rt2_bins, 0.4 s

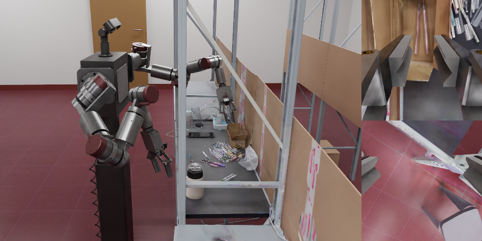R 313 -471 136, 30 -1 -95, 63 -75 21, 82. L 591 212 136, 25 -20 -95, -96 -16 -22, 23. Camera 519 -1775 855, -10 93 -34, 99 11 0

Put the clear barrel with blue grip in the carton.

0 128 128 128 128 128 128 1 121 116 125 128 130 127 181
